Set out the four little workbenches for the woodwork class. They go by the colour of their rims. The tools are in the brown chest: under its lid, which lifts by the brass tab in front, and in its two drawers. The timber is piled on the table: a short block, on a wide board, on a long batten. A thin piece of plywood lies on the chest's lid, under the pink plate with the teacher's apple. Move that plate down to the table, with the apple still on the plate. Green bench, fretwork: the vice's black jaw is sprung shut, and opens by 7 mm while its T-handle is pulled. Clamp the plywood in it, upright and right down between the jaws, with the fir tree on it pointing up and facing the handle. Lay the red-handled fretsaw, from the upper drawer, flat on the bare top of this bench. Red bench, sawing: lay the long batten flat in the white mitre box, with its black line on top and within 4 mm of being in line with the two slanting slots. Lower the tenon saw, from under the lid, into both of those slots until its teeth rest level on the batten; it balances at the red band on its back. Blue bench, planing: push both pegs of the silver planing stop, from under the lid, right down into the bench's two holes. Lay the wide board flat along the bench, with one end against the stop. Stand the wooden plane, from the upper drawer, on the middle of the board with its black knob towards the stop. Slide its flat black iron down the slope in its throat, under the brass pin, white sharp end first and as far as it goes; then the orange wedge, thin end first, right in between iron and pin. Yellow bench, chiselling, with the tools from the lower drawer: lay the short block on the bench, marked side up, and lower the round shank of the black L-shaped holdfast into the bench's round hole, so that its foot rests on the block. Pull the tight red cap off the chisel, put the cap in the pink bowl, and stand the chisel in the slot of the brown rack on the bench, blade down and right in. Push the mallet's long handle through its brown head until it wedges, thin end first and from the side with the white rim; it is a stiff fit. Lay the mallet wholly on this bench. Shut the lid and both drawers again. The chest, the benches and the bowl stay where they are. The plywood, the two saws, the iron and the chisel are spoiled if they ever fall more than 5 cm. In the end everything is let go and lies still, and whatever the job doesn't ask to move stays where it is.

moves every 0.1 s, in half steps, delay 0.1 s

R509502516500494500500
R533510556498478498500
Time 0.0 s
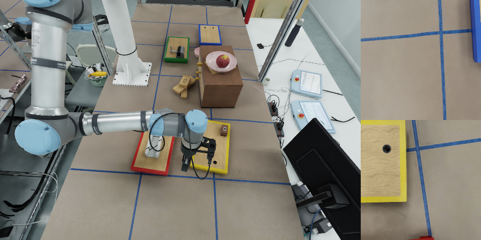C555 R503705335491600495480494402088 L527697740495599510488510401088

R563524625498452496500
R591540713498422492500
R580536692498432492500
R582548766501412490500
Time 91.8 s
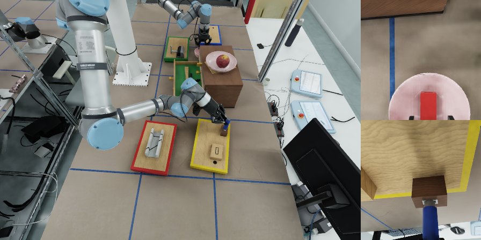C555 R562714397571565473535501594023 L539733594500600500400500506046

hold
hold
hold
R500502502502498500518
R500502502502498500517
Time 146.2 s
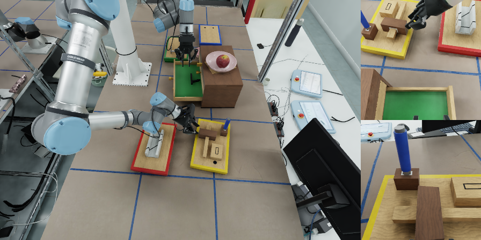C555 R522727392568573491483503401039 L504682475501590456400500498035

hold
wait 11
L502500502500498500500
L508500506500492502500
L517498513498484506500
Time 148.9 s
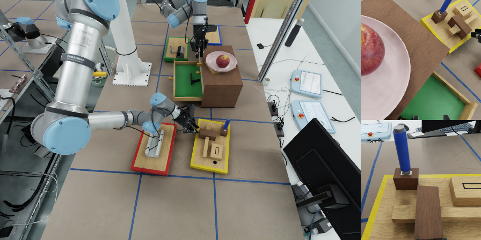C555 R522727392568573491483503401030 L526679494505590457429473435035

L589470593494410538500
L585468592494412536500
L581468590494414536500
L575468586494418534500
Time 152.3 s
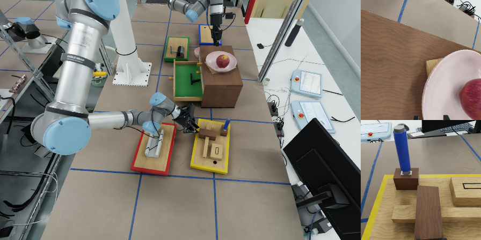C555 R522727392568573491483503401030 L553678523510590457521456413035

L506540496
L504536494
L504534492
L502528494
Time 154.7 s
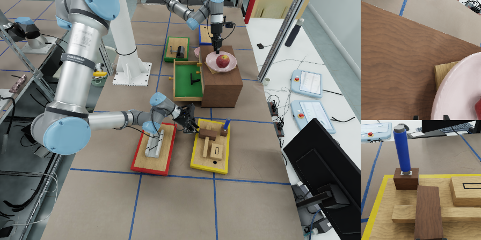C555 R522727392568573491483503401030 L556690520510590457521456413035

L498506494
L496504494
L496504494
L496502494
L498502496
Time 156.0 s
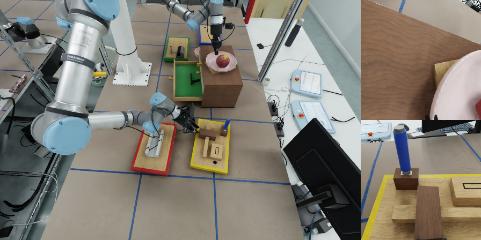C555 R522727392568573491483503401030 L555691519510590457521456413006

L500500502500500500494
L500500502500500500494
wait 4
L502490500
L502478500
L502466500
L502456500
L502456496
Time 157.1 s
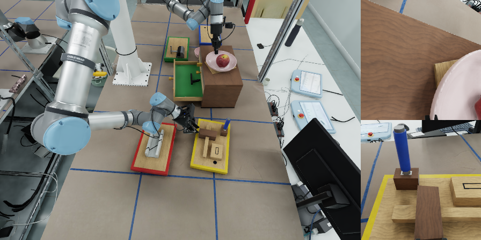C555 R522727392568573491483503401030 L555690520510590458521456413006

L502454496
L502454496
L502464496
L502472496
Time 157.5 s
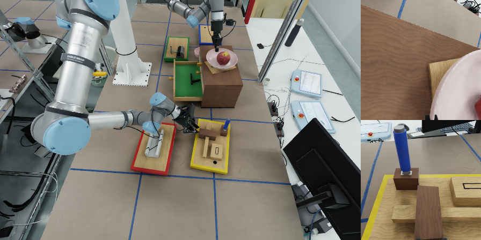C555 R522727392568573491483503401030 L555686520510590458521456413006

L502482496
L502488496
L502490496
L500492496
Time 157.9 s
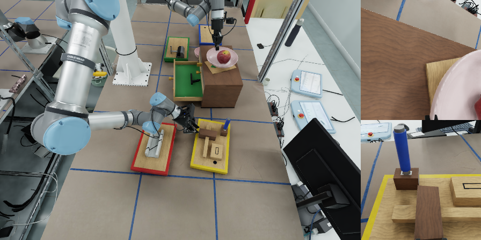C555 R522727392568573491483503401030 L555683520510590457521456413006

L500494496
hold
hold
hold
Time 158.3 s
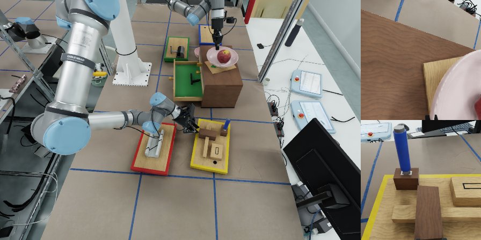C555 R522727392568573491483503401030 L555682519510590457521456413006

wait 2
L528510543502492500494
L590522651502476500494
L658534798504454502494
L645530779502456502494
L610522725502466502494
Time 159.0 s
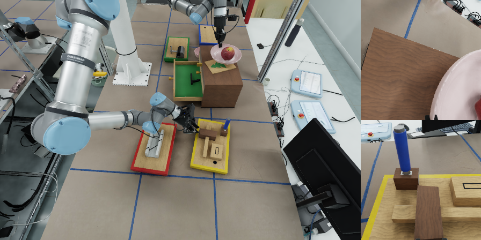C555 R522727392568573491483503401030 L564684534514590459528457414006

L619516790500456500494
L586510724500466500494
L598504795500456500494
L570502731500466500494
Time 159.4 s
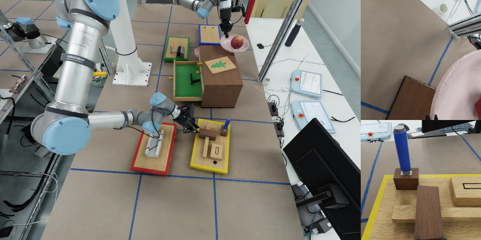C555 R522727392568573491483503401030 L579686565520590462542457420006

L558500717500468500494
L536500650500478500494
L521500599500486500494
L511500555500492502494
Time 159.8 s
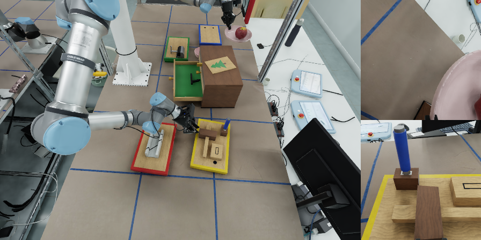C555 R522727392568573491483503401030 L586686591525590465552457426006

L504500530
L501502516
L501502510
L500502506
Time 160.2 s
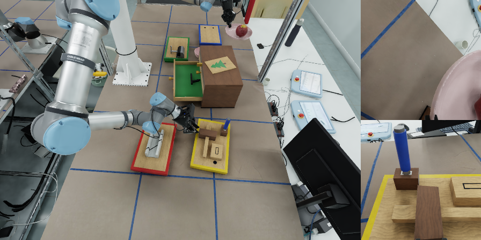C555 R522727392568573491483503401030 L587686595526590466554457427006

hold
hold
L498528502500498500494
L494596506500494500494
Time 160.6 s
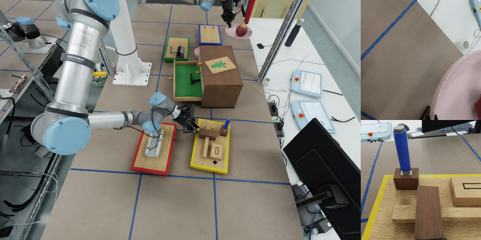C555 R522727392568573491483503401030 L587686596525591466554458427006

L483686513500490498494
L459774522500486498494
L461738520500488498494
L439764529498486498494
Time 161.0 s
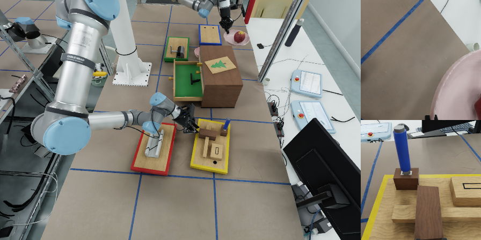C555 R522727392568573491483503401030 L586704598527591467557457430006

L428752534498486498494
L437694527498488500494
L443658525498490500494
L461600516498494500494
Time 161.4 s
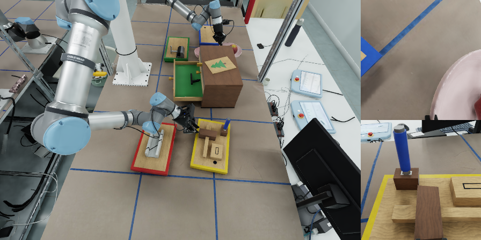C555 R522727392568573491483503401030 L579733602529590468561457433006

L474560507
L484534501
L490518497
L494510496
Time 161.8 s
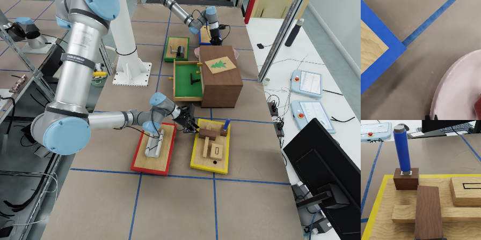C555 R522727392568573491483503401030 L576742604530590469562457435006

L496504494
L496502494
L498500496
hold
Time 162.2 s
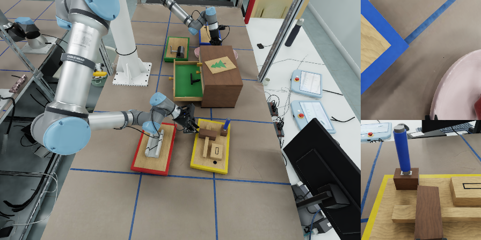C555 R522727392568573491483503401030 L575743604530590468562456435006

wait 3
L500502500
L500506500
L500510500
L500512500498502500494
L500514500
L500512500
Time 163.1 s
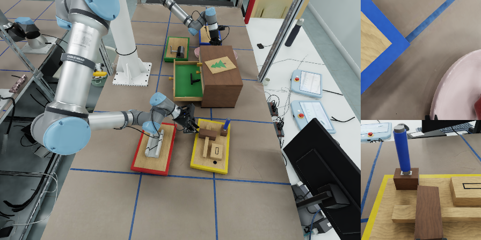C555 R522727392568573491483503401030 L575744604530590468562456435006

L500510500
L500510500
L500508498
L500508498
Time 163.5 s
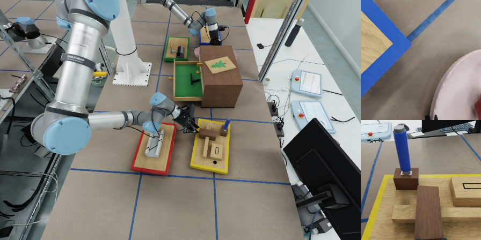C555 R522727392568573491483503401030 L575745604530590467561456435006

L500508498
L502510498
L502510500498500498494
L502510500
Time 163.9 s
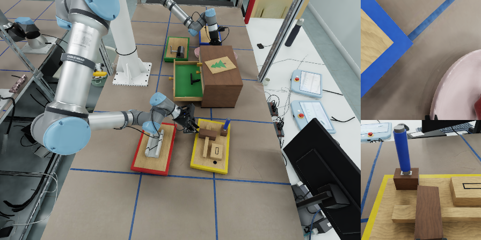C555 R522727392568573491483503401030 L575746604530590467561456435006

L500510500
L500510500
L500508500
L500506500
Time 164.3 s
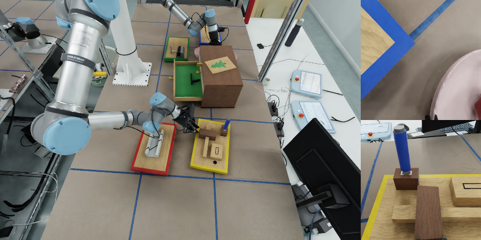C555 R522727392568573491483503401030 L575747604530589466561455435006

L500504498
hold
hold
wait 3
L502500500500500500524
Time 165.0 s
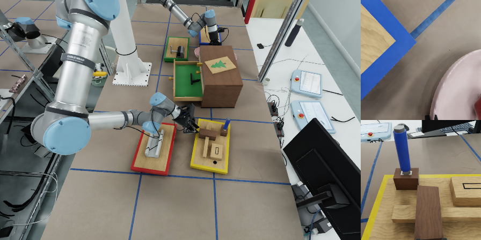C555 R522727392568573491483503401030 L575748603530589466561455435006

L500500502500500500524
L500500502500500500524
L500500502500500500524
L500500502500500500514
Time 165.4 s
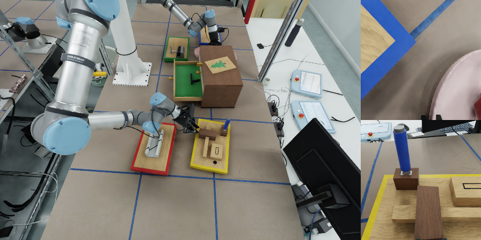C555 R522727392568573491483503401030 L575748603530589466561455435023

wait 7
L498492504
L496484506
L492474508
L491464511
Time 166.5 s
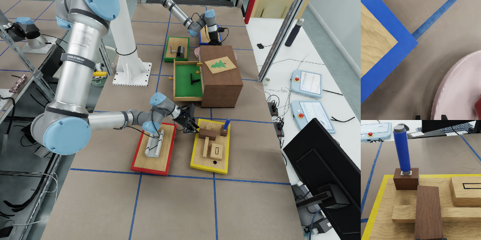C555 R522727392568573491483503401030 L575748604530589466561455435030

L489460513
L487456513
L487458513
L489460513
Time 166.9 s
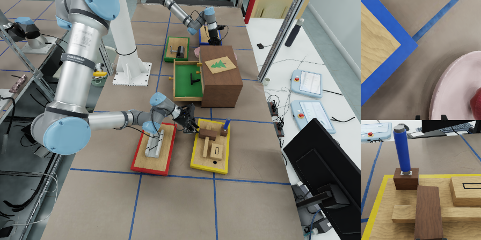C555 R522727392568573491483503401030 L573743606530589466561455435030

L492470508
L494480504
L498488502
L498494500
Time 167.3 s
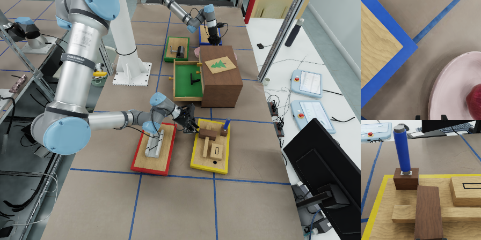C555 R522727392568573491483503401030 L572740607530589466561455435030

L500496500
hold
R501502510500496502500
R502504536500486506500
R502506576501472512500
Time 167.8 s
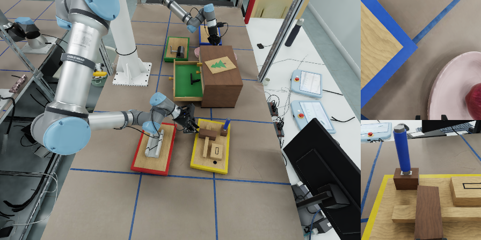C555 R522727392568573491484503401030 L572739607530589466561455435030

R500506622501454518500
R497502666499436522500
R491494705501418524500
R484480733501404522500
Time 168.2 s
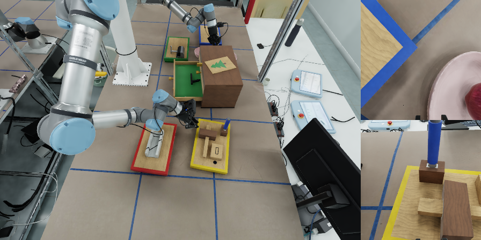C555 R522728404563578502500503400030 L572739607530589466561455435030

R475464748503394518500
R467450746505390512500
R460438734506392506500
R457434709508400500500
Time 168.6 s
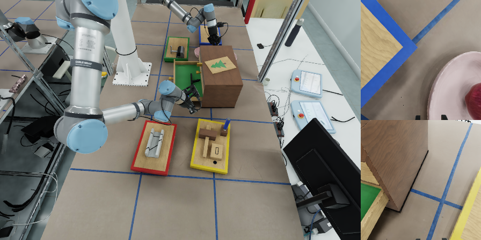C555 R520725433550583527540505409030 L572739607530589466561455435030

R459436672508414498500
R467448626506436496500
R478462581504458496500
R486476547502474498500
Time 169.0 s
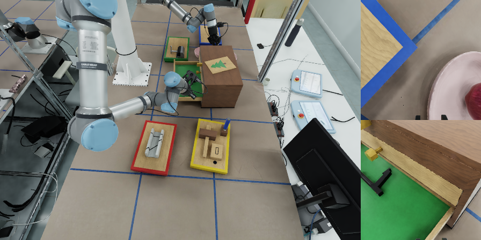C555 R515718455537581545570507429030 L572739607530589466561455435030

R493486524502486498500
R497492512502494500500
R500496506
R500496504
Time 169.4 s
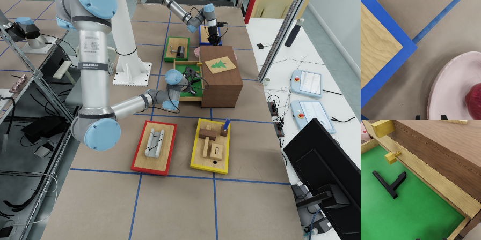C555 R514716459533581548576507435030 L572739607530589466561455435030

hold
hold
R497504514500492498500
R489512555502472494500
R476520607505446488500
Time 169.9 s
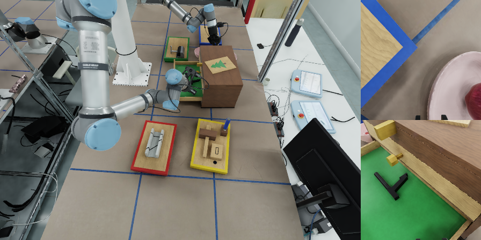C555 R514716460533580549577508436030 L572739607530589466561455435030

R460526652509424483500
R451524671511414479500
R454520653511422481500
R464514610509444485500
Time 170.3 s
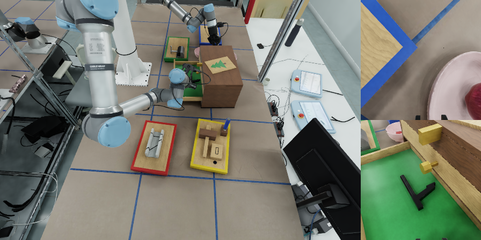C555 R510718475523577559591504459030 L572739607530589466561455435030

R476508567505466490500
R484506537504482494500
R491504519502490498500
R494504508
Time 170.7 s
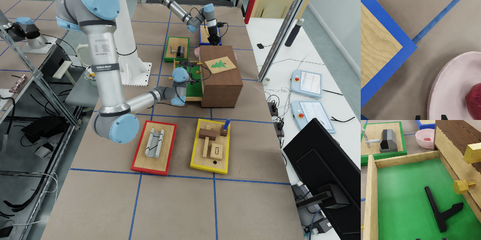C555 R507719485516574565597500476030 L572739607530589466561455435030

R496502504
R496502502
hold
hold
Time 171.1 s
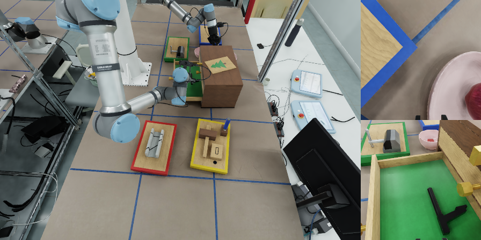C555 R507719486514574566598500478030 L572739607530589466561455435030

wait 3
R510506501
R518510505
R526516509
R535520512
R535518510
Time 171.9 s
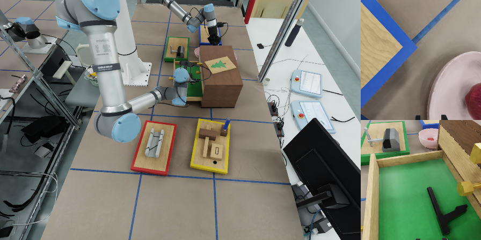C555 R508721487514574566598501478030 L572739607530589466561455435030

R535518512
R533518512
R533518512
R527518513
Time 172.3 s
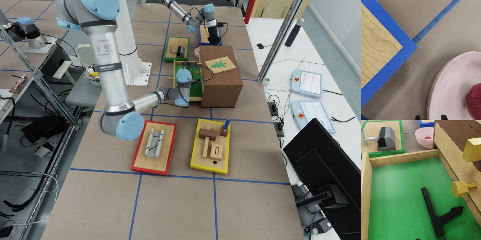C555 R511723488514574566598501478030 L572739607530589466561455435030

R523518515
R519518515
R517516515
R513512511
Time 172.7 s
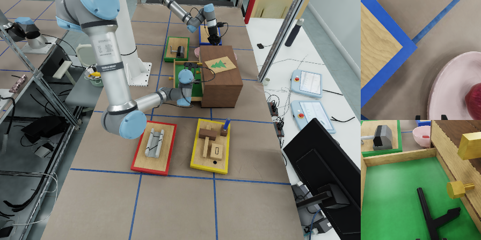C555 R514726490514574566598501478030 L572739607530589466561455435030

R509512512
R505512512
R505512512
R503512512
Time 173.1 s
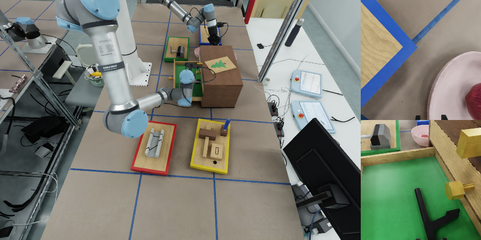C555 R515727491514574566598500478030 L572739607530589466561455435030

R503512512
R503510510
R503510510
R502508508
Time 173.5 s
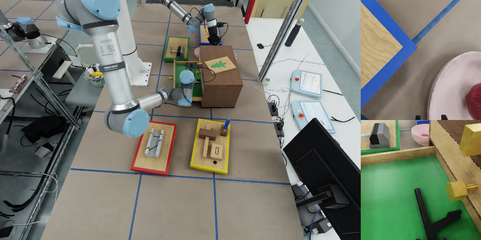C555 R515729492514574566598500478030 L572739607530589466561455435030

R502508508
R502508508
R502506508
R502506508
